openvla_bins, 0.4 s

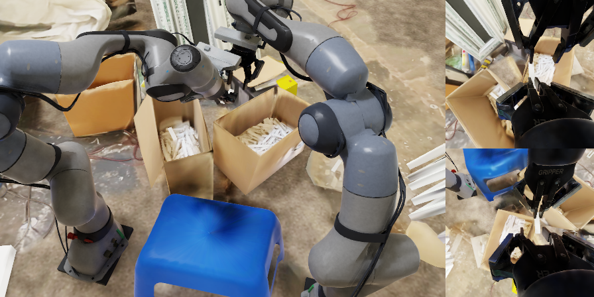R 46 -205 1189, -17 85 50, -87 -36 33, 53. L 2 -160 1189, 26 14 95, 88 38 -30, 14. Camera 1184, 0 -64 -77

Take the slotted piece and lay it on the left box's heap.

210 141 115 145 135 122 254 78 136 118 105 68 75 0
